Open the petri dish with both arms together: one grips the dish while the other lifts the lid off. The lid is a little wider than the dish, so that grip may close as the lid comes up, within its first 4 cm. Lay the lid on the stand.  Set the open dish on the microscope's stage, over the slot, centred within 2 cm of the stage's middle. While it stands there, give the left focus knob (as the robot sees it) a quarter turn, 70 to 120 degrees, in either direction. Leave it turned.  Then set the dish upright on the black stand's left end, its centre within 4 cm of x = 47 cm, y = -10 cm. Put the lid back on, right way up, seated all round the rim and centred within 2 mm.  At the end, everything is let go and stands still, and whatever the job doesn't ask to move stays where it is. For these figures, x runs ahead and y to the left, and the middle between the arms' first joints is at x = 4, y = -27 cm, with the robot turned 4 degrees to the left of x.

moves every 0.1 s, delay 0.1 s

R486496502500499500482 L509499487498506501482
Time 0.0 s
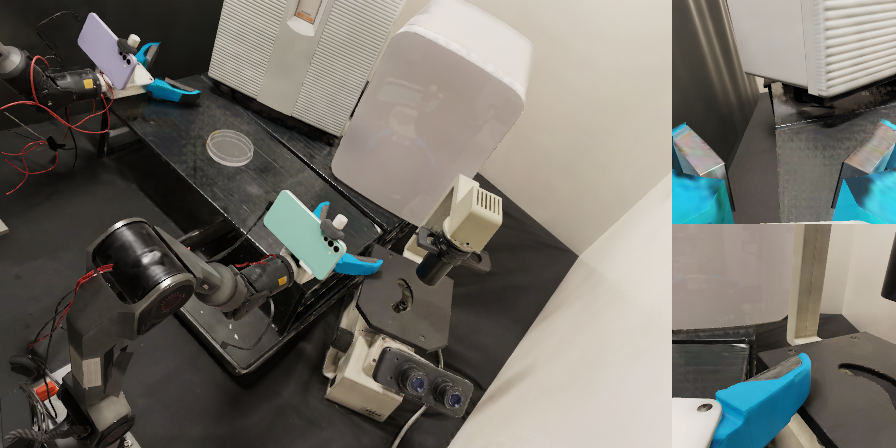C542 R573664417571507570569508428138 L468663511568501573572517433138

R472491503500499500482 L518499475496512503482
R473490502500499500492 L518498474496513503491
R469491502499496500500 L520496471497514503500
R464492503498492500500 L521494470497515502500
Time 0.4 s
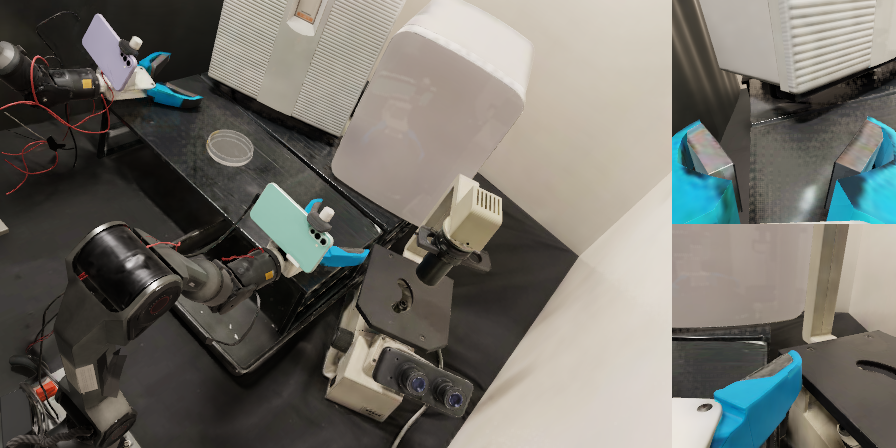C542 R565663418570508571571508430121 L473664504577508564562517423121

R465494503498491500500 L520492473497513501500
R460495505497489500500 L521490472497514502500
R456496507497487500500 L522489471497515502500
R457497507498487500500 L520489473496514502500
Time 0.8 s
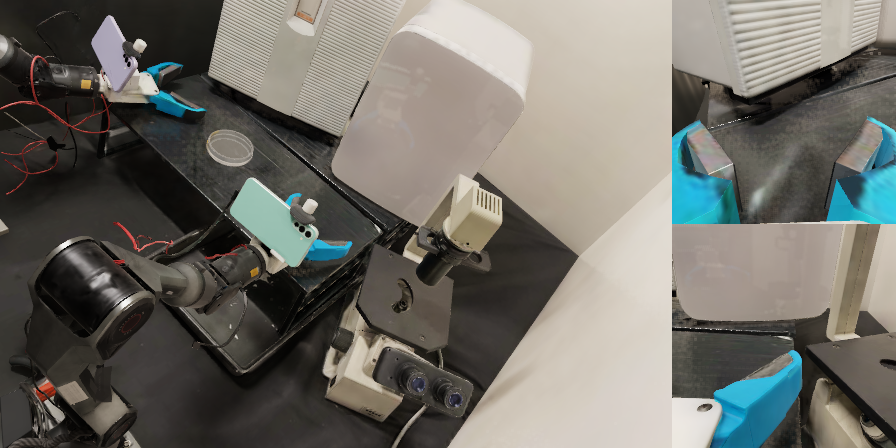C542 R553662419562511578578506438121 L480664494586513550548514414120

R456497507498487500500 L521491471496514502500
R455497506497486500500 L521491470496514502500
R458497506497487500500 L519491473497513502500
R457498506497487500500 L519491472497514502500
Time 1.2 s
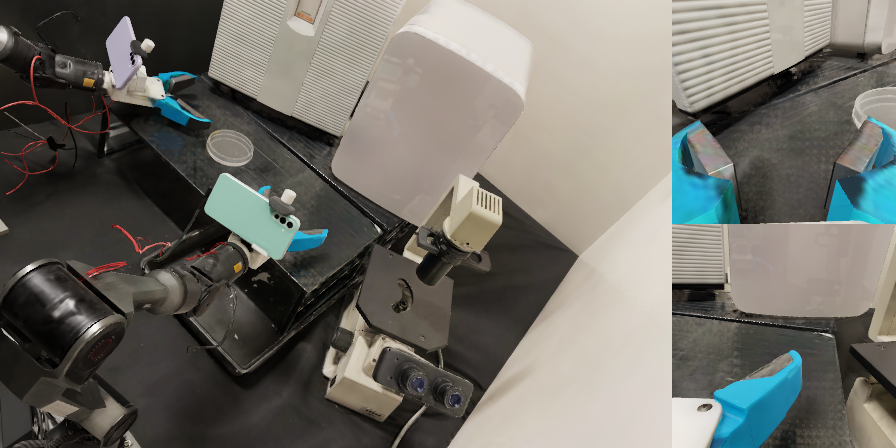C542 R541662421551514585585505448121 L486663486592517536535511407120

R455499506497486500500 L520491470497514502500
R457498505497487500500 L520492471496514502500
R456498505497487500500 L521493470496515502500
R457498504497487500500 L522494469495515502500
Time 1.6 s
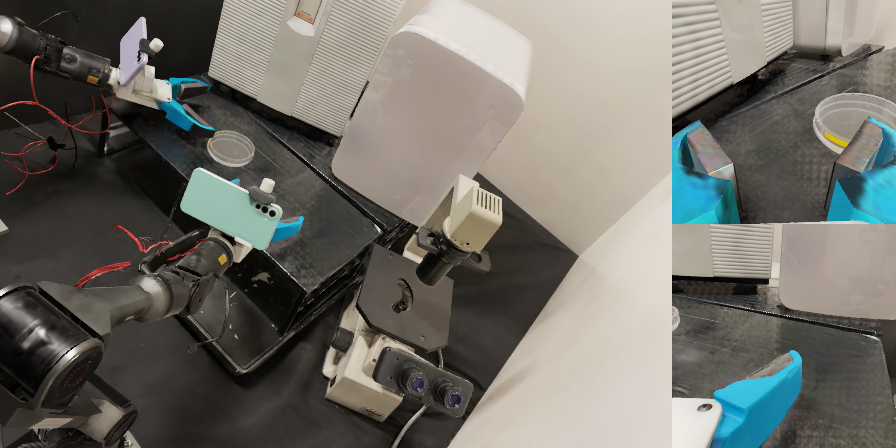C542 R525663423536518591593504462121 L493661477596521520519508402120

R460499504497488500500 L521495469496514502500
R472499502498492501500 L515495477497510501500
R477498502499493500500 L513495481497508501500
R480496502500494500500 L512495484498508501500
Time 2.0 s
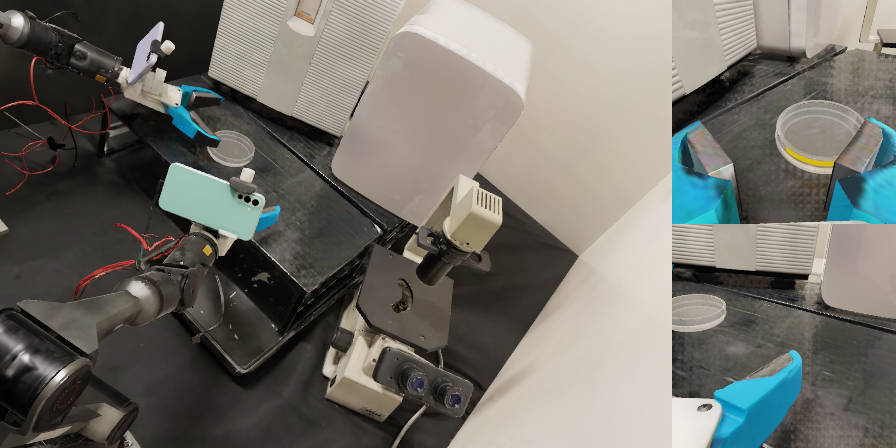C542 R515664424526522594596504472121 L498661469597524507506504400120

R479495502500494500500 L512495484498507501500
R482495501500495500500 L510495485498507500500
R485495501500496499500 L509495487498505500500
R488494501500496499500 L508495489498505500500
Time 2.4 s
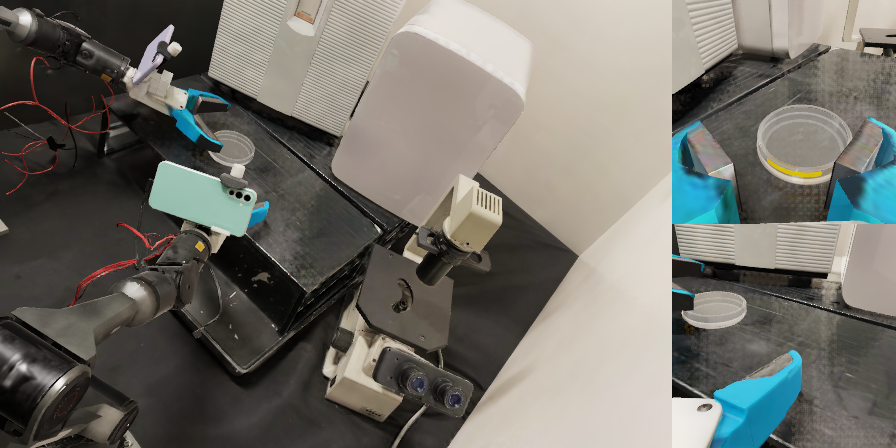C542 R509664425521523595597504478121 L501661465597526500499502400120

R489493501500496499500 L507495491499504500500
R490493501501496499500 L507495491499504500500
R490491502501497499500 L507496491499504500500
R492490502 L506496492499503500500
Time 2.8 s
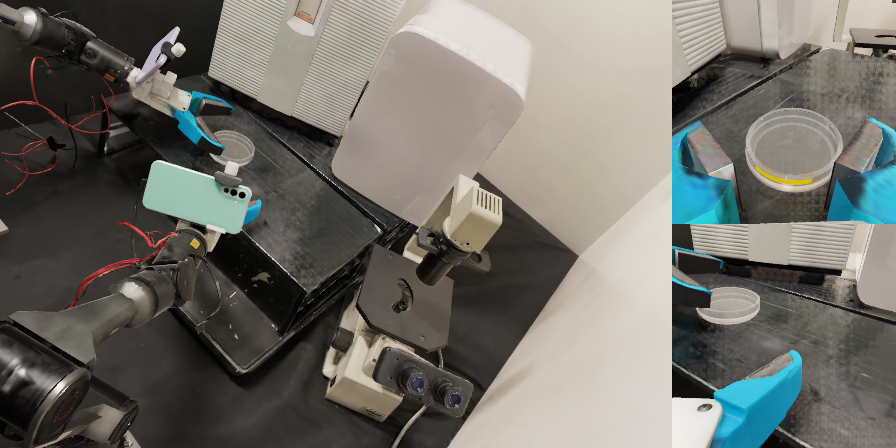C542 R506665425517525595598504482121 L502661463596527496495501400120

R495490501 L505496494
R499490501 L504495496
R501490501 L503495498
R501490501 L503495499
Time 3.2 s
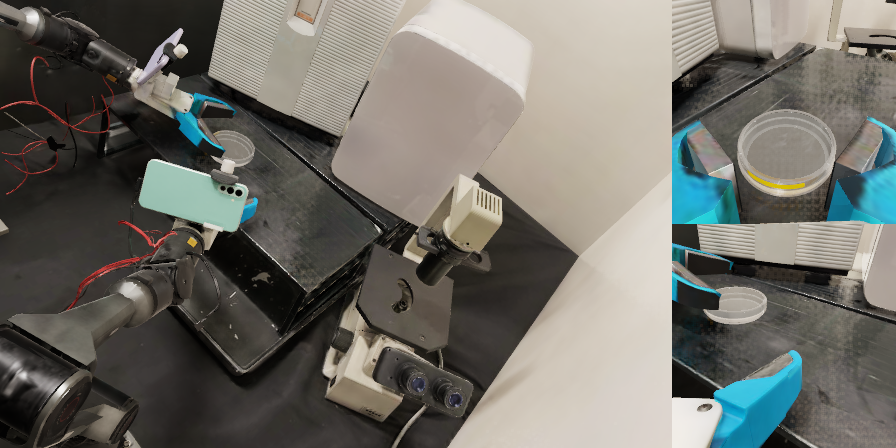C542 R505665426516525595598504483121 L503661462596527494494500400120

R501490501 L503496499
R501490500 L503496499
R501490500 L502496499
R501490501 L502495498
R500490501 L503495498
R500491501 L503495499
R501491500 L502495499
R501490500 L502495499
R501491501 L502496499
R500491501 L502495499
R500491501 L502495499
R501491500 L502495499
R501491500 L503495499
R501491501 L503495499
R500491501 L502496498
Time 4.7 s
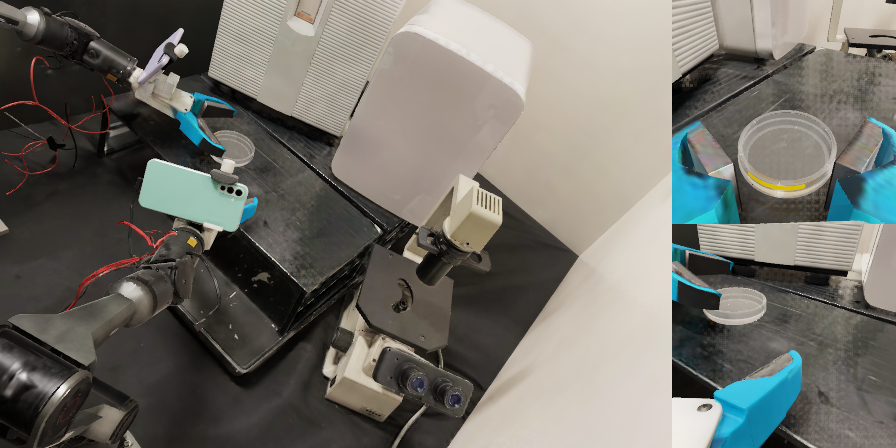C542 R505665426516525595598503483121 L503660462596527494494500400120

R500491501 L502497498
R500491500 L502497498
R501491500 L502497498
R501491501 L502497499
R500491501 L502497499
R500491501 L501498499
R501491500 L501498499
R501491500 L501498499
R501491500 L501504499
R500491501 L501509499
R500491501 L500512499
R500491501 L500510498
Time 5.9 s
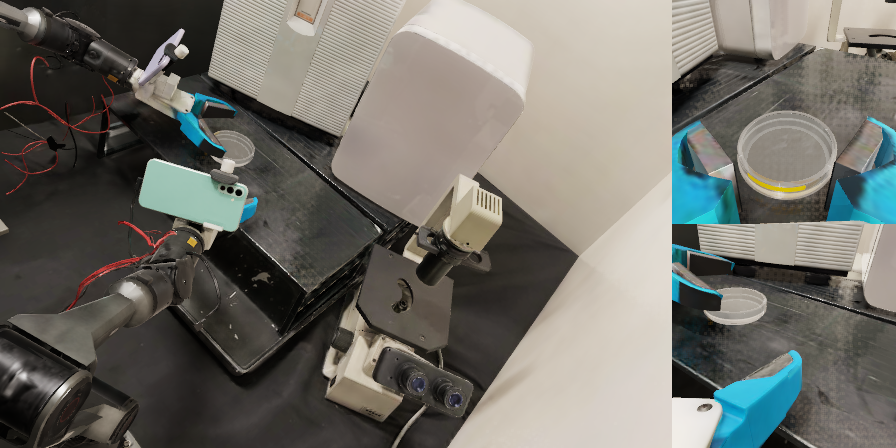C542 R504665426516525595598503483121 L503662462596527494493501400120

R500491501 L500509498
R500491501 L500508499
R500491500 L500509498
R501491500 L500510499
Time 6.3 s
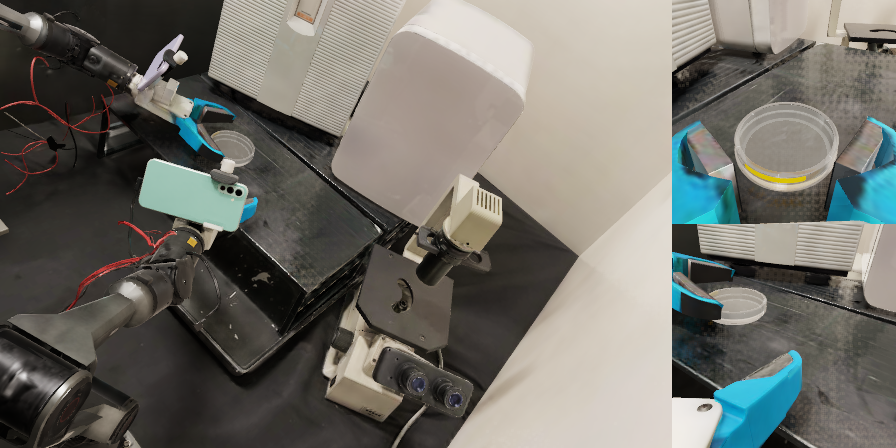C542 R504665426516525595598503483121 L503664462596527494493501400120

R501491500 L500510498
R501491500 L500507499
R500491501 L500504499
R500491501 L500502498
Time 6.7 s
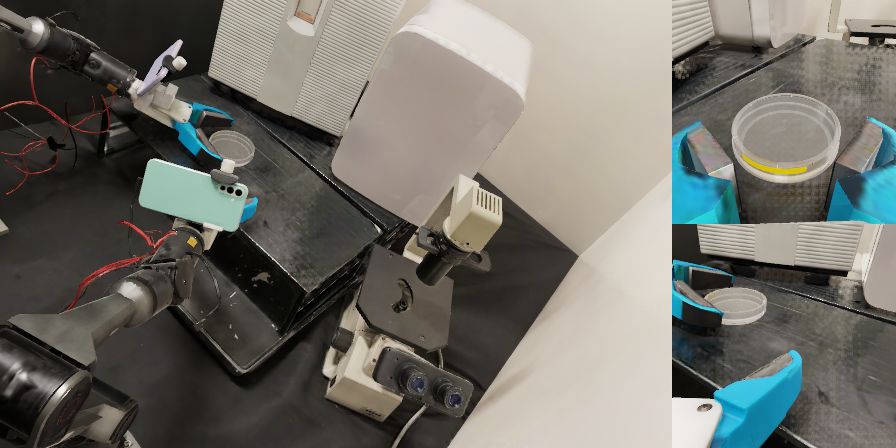C542 R504665426516525595598503483121 L503667462596527494493501400120

R500491501
R500491501
R500491501
R501491500
R501491500
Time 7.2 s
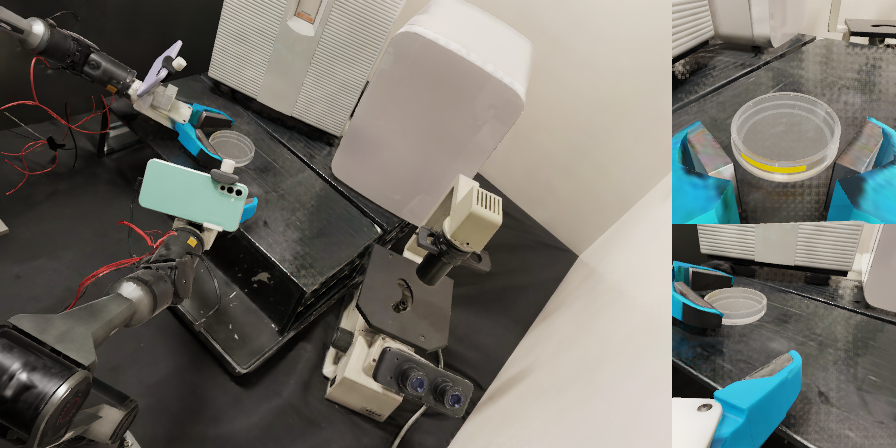C542 R504665426516525595598503483121 L503667461596527494493500400120

R501491500
R500491501
R499491501
R500491501
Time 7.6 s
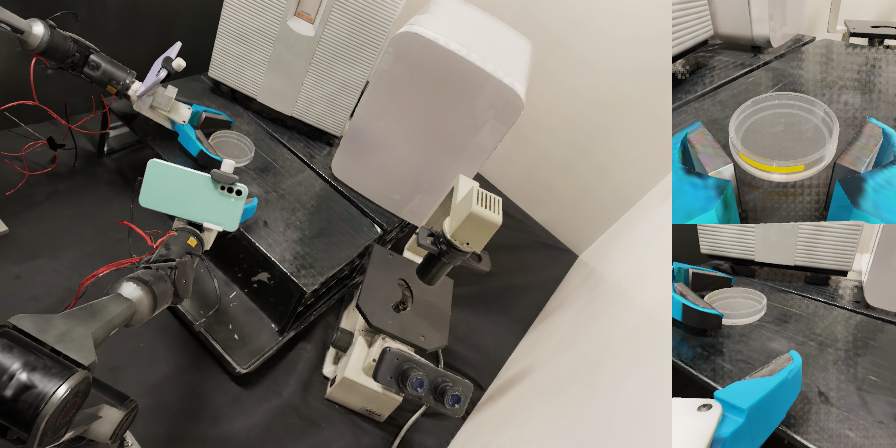C542 R504665426516525595598503483121 L503667461596527494493500400120

R501491500
R501491500
R500491501
R500491501
R500491501
R500491501
R500491500
R501491500
R501491500
R500491501
R500491501
R500491501
R501491500
R501491500 L500500500500500500494
R501491500 L500500500500500500494
R500491501 L500500501500500500489
R499491501 L500500501500500500489
R500491501 L500500500500500500489
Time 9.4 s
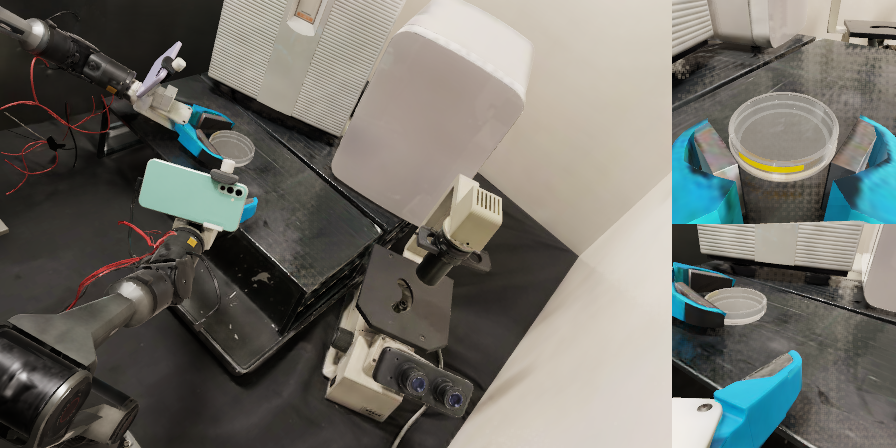C542 R504665426516525595598503483121 L503667461596527494493500400108

R501491500 L500500501500500500489
R501491500 L500500501500500500489
R500491501 L500500501500500500489
R500491501 L500500501500500500489
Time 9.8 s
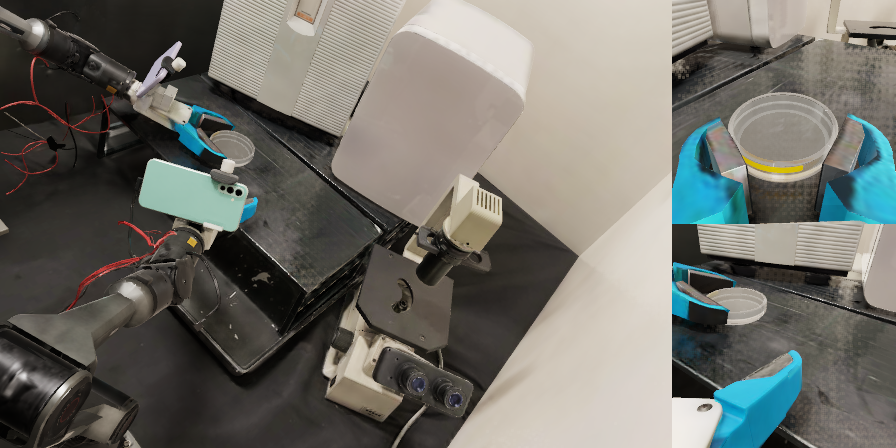C542 R504665426516525595598503483121 L503667461596526493493500400091

R500491501 L500500501500500500489
R500491500 L500500501500500500494
R500491500 L500500501500500500494
R501492505502499499500 L500493501499500500494
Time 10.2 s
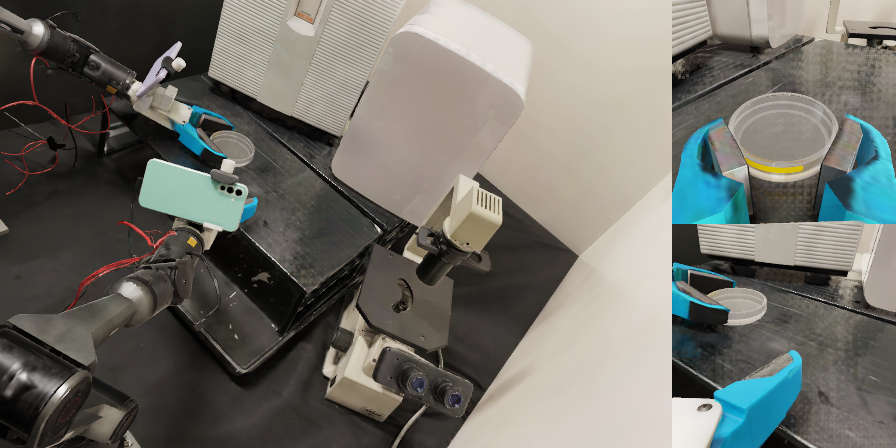C542 R504665426516525595598503483121 L503667461596526493493500400091

R501493510502498499500 L500486501499499500504
R499496525503496499500 L500481501495498500500
R499498536504494498500 L500477501492497500500
R500498542505493498500 L499476502490497501500
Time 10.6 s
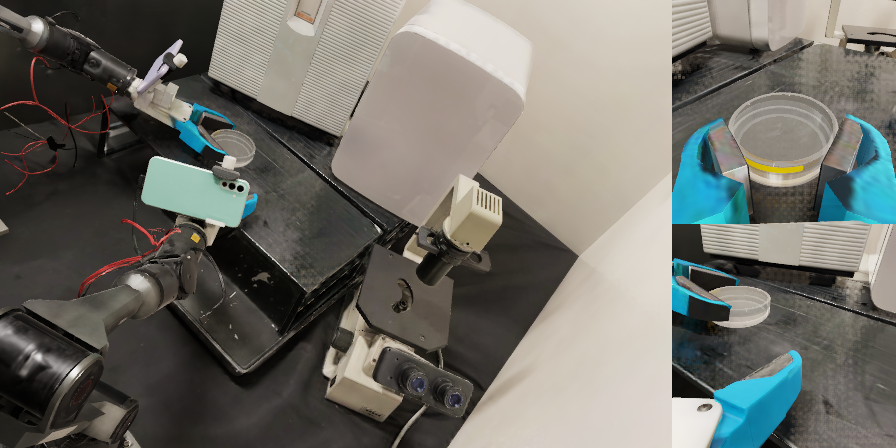C542 R504666430513526596599503486121 L503665460596526493494495400091

R501497544505493498500 L499482503493497501500
R502496545505494498500 L499487503496498500500
R501496542505494497500 L499491503
R501496539504496498500 L499492504
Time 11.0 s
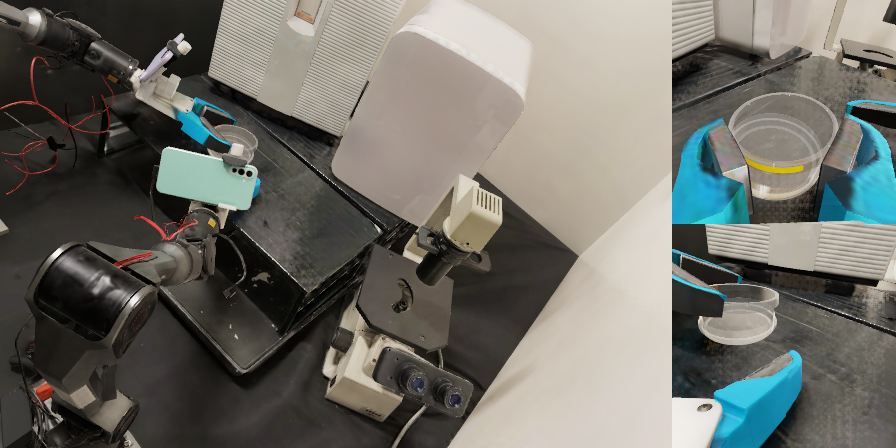C542 R504670446506523597600502494121 L504661460596526492496485401091

R500495534504497499500 L499492504
R501494530503499499500 L499493503
R499492521503499499500 L499493503
R500493517 L499493503
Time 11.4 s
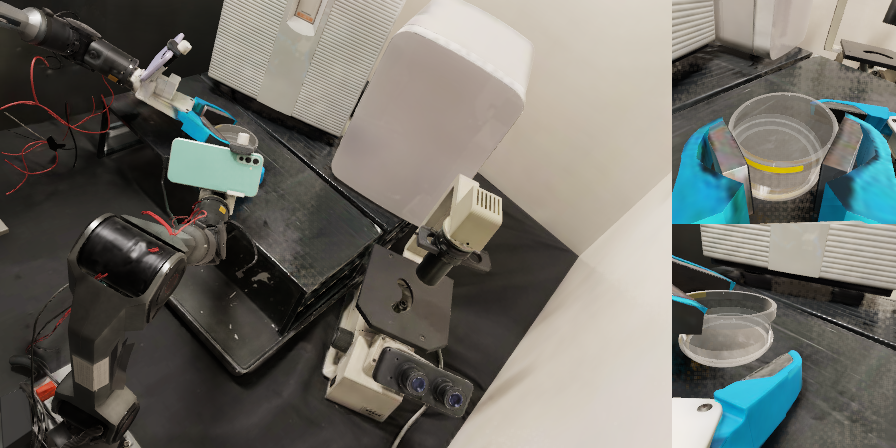C542 R505670454504522597600501496121 L504660460596526492496485401091

R501494516 L499493503
R501495515 L499493503
R500496513 L499493503
R501496512 L499494503
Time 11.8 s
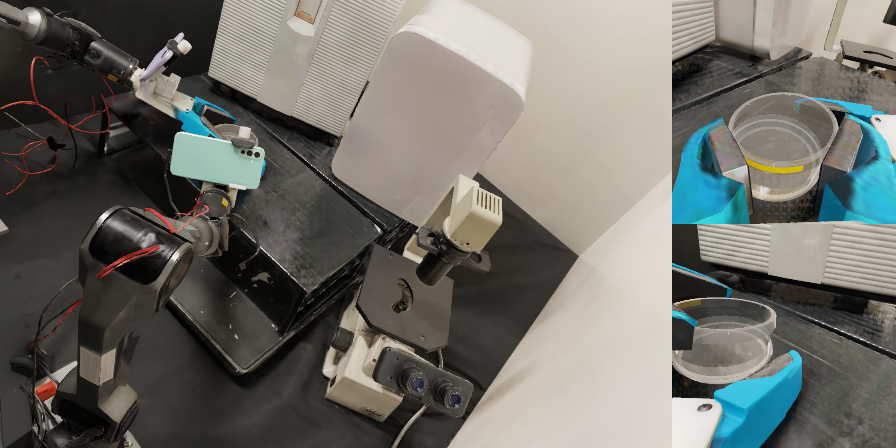C542 R505670459503521598600501496121 L504660460596526492496486401091

R501497511 L500496502
R501496511 L500498502
R501496510
R501496507
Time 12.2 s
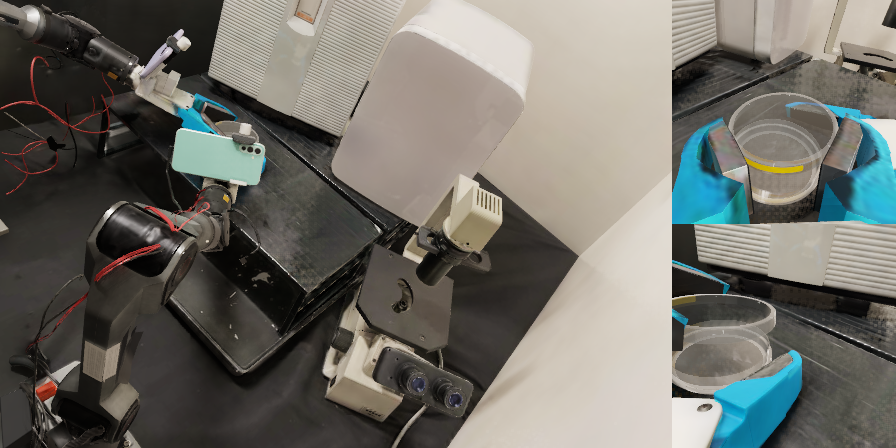C542 R505671462503521598600501496121 L504659460596526492496486401091

R501497505
R501496503
R501496503
R501496502
R501496502
R501496502
R501497502
R501496502
R501497502
R501497502
R500497501
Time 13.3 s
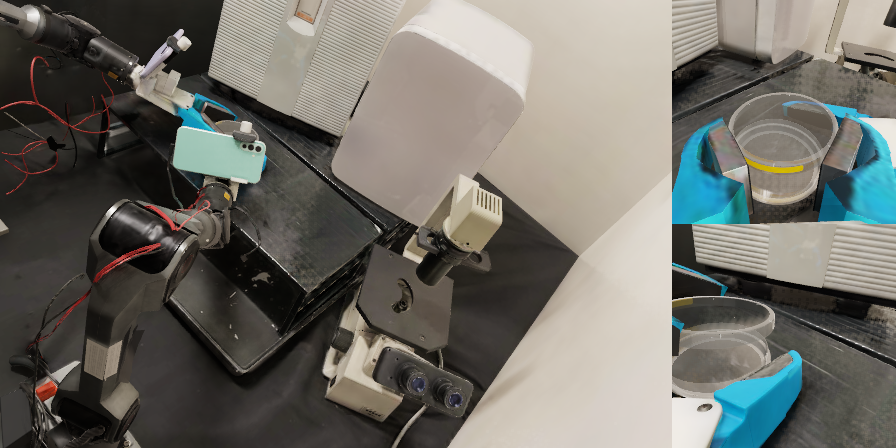C542 R505670463504521598600501496121 L504659461596526493496486401091

R500497501
R500497501
R500497501
R501497501
R501497501
R500498501
R500498501
R500498501
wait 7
R500505500500500500494
R500511500500500500494
R500510499500500500489
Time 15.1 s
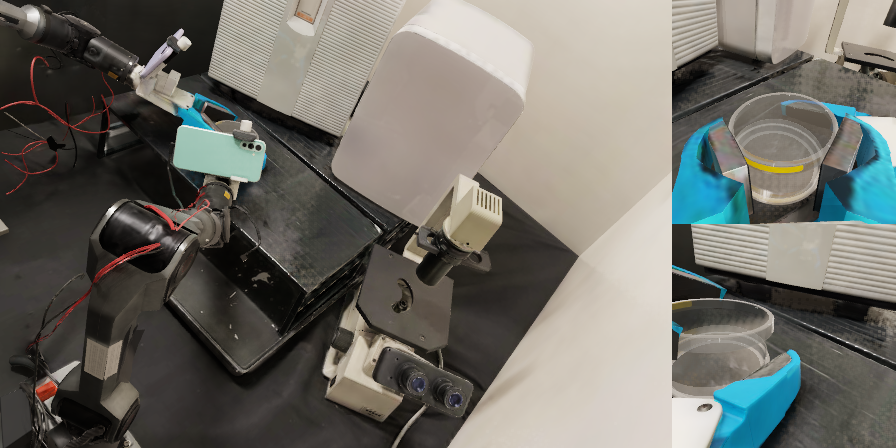C542 R505670464504521598600501496117 L504659461596526493496486401091

R499509499500500500489
R498509498499500500489
R498509497499500500489
R499510497498499501489
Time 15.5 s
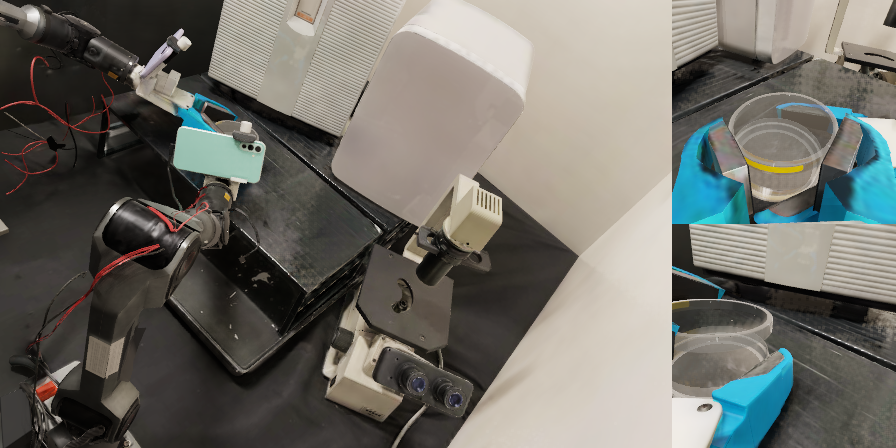C542 R505670464504519598600501495099 L504659461596526493496486401091

R499510497498499501489
R498508496498499501494 L500497500
R498506495498499500494 L500494500
R498498489498499500494 L498488503500498501500
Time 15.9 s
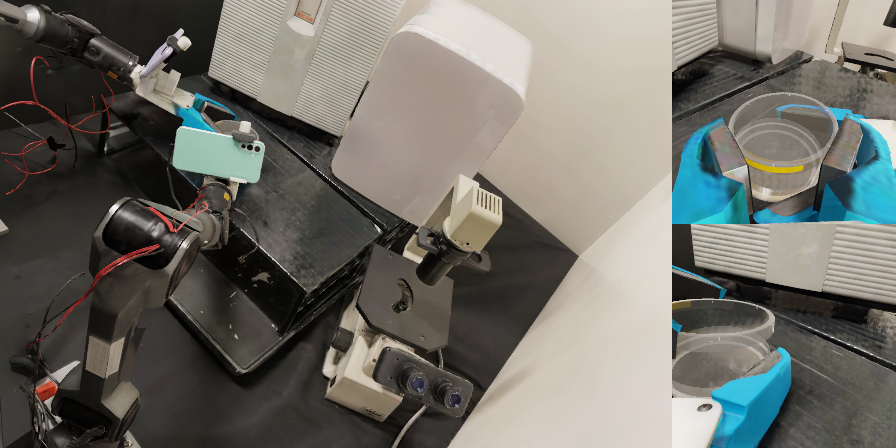C542 R505670464504519598600501496098 L504658461596526493496486401091

R498489483498500500504 L496484506500496501500
R508483475498503501500 L490491516501489501500
R518479470499506500500 L485500525502484501500
R517485476500506501500 L487506521502486501500
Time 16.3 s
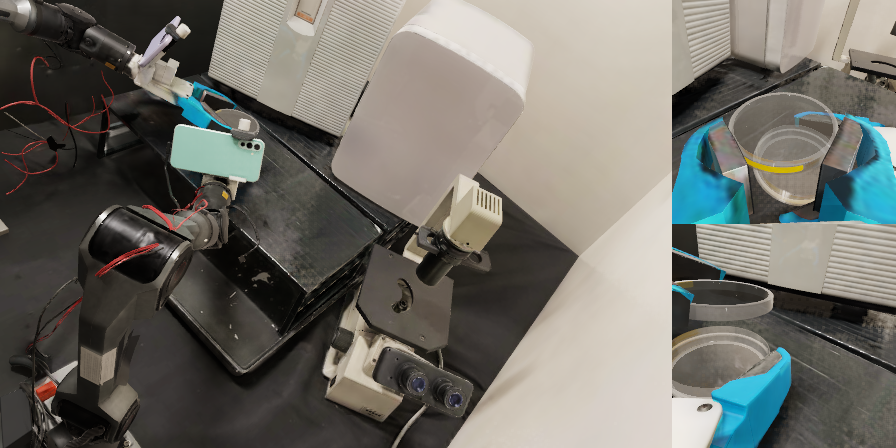C542 R506665458506521598600501494098 L501653465596526503506489401091

R522491476500508500500 L488510519501487501500
R528495474500510500500 L489511517501488501500
R536494471500513500500 L487511519501486501500
R530494477500511500500 L490510515501489501500
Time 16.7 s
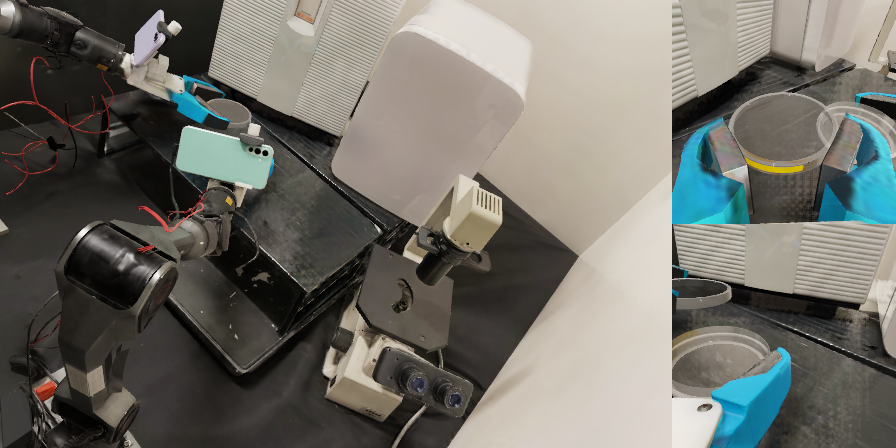C542 R514663451516521597599501484098 L496655473595527518521491403091

R530494476500511500500 L489510515501489501500
R532495473500511500500 L488510516501488501500
R537495470500513500500 L486511518501487501500
R529496476501511500500 L489511515501489501500
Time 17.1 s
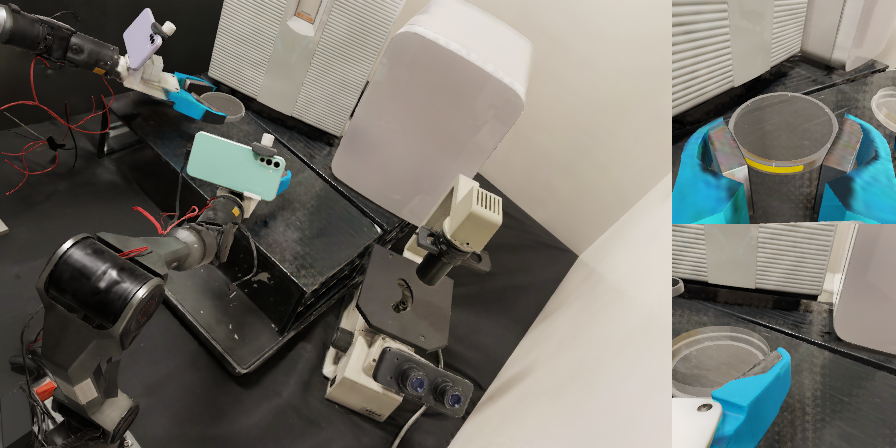C542 R524661444527521594596501472098 L492656479591527532535494406091

R530497475501511500500 L489511515501489501500
R532498473501512500500 L488512516501488502500
R537498469500513500500 L486512518501487502500
R529498475500510500500 L488511514501490502500
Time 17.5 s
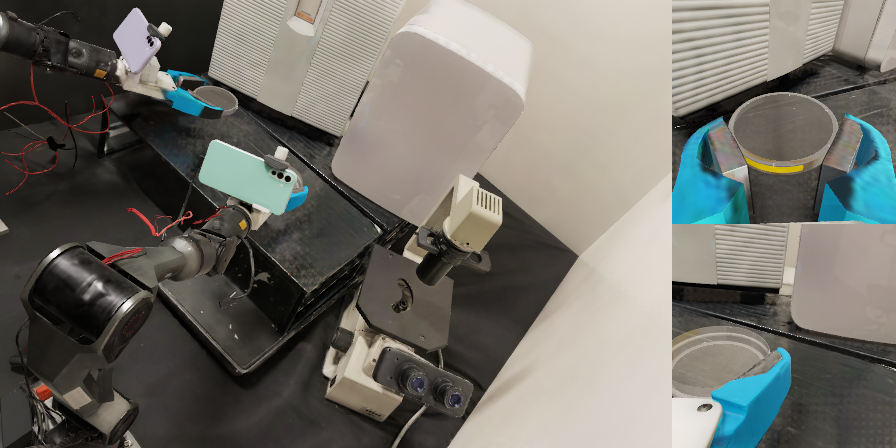C542 R534661437539521590592501460098 L488658485585527545548496412091

R529498475500511500500 L488511513501490501500
R531499473501512500500 L488511514501489501500
R536499469501513500500 L487511517502487502500
R529499474501511500500 L489510514502490502500
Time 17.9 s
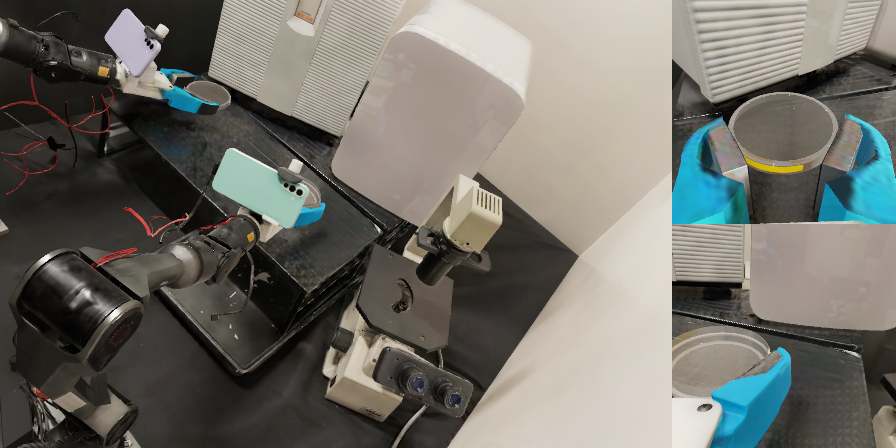C542 R544661429550521584586501449098 L484660491578526556559497419091

R529497475501511499500 L490513513501493502500
R532497473501512499500 L491517513501495502500
R537497468501513499500 L491516514501496501500
R528496474501510499500 L492513512501497501500
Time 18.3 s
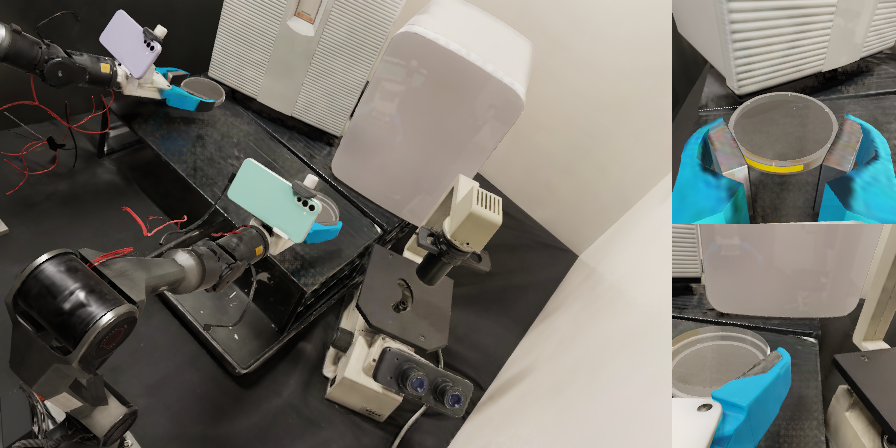C542 R553661423559521578580501440098 L481662494574527561564498423090

R528495474501511499500 L493512511
R530495473501512499500 L495512509
R536495469501514499500 L495514508
R530494475502511499500 L497512505
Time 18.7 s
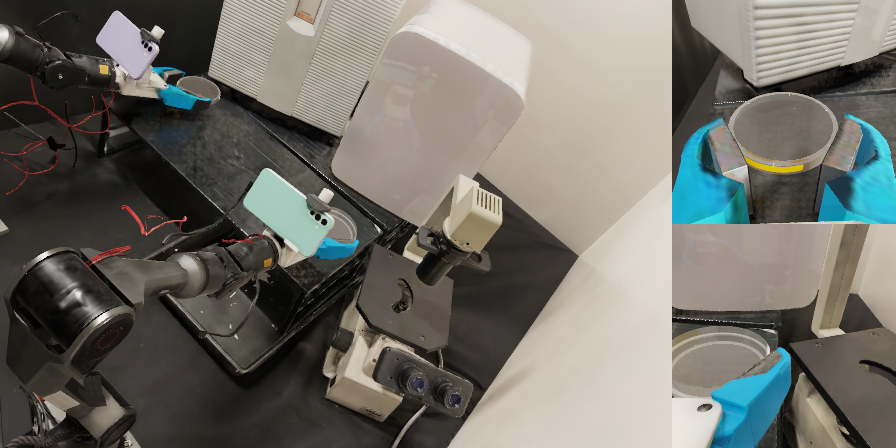C542 R563662414569522569570502429098 L478665498572527564566498425090

R531493475502511498500 L499510502
R534494474501512498500 L500509500
R538494471501513498500 L500509500
R531494476501511498500 L500509500
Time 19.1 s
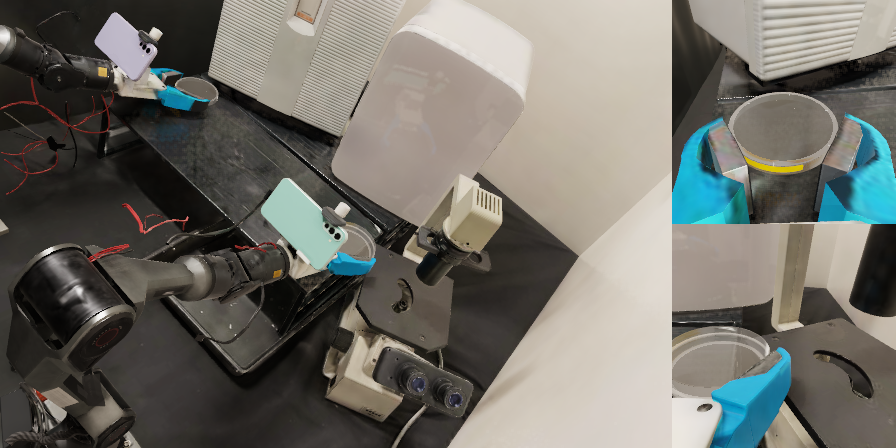C542 R571662407576522562563502422098 L478666499572527564566498425090

R531495476501511498500 L501508500
R534495474501512498500 L501506499
R539495470501514498500 L501506499
R531495476501511498500 L501506499
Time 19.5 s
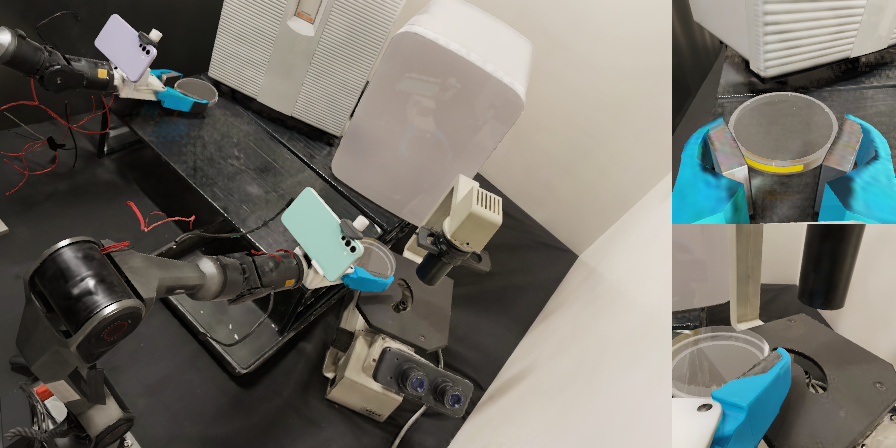C542 R581662400582522552553502415098 L478667499572527564566499425090

R529497479501508498500 L501505499
R528500482500506498500 L501506499
R527501484500505498500 L501506499
R523499488501504498500 L501506499
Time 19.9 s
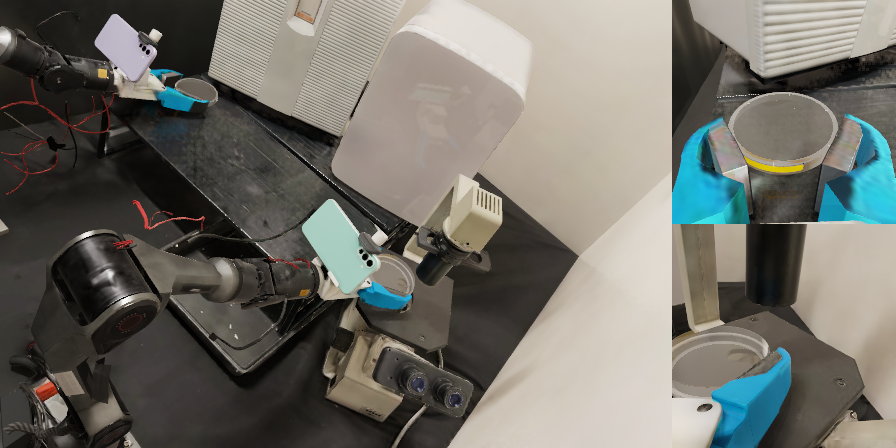C542 R590663393587523544545502411098 L478667499572527564566499425090

R519498491501503498500 L500506499
R516498493501502497500 L501506499
R514498495 L501505499
R513498496 L501503499
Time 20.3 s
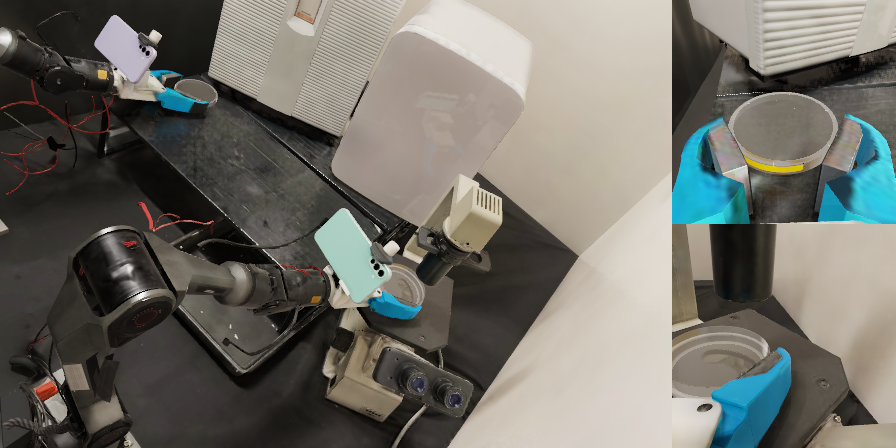C542 R596665391588523542542502409098 L478668499572527564566499425090

R512497496 L501503499
R511496496 L501503499
R511497495 L501503499
R509497496 L500503499
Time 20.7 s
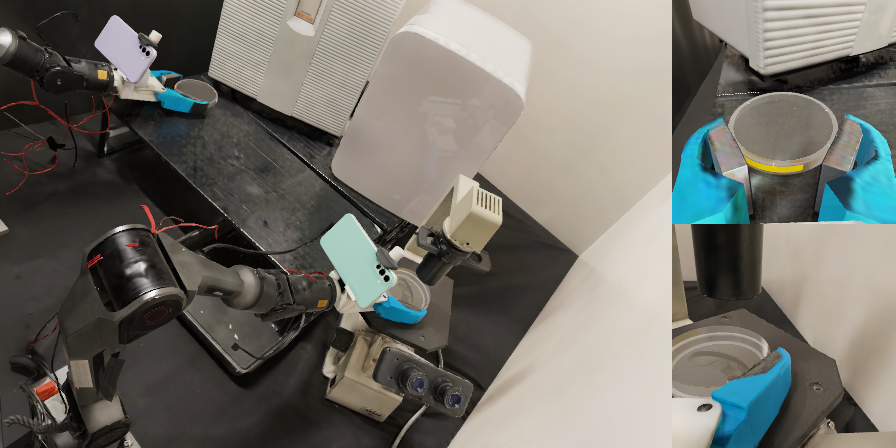C542 R599666390588522542542502409098 L478668499572527564566499425090

R506497497 L501503499
R504497498 L501503499
R503497498 L501502499
R503497497 L500502499
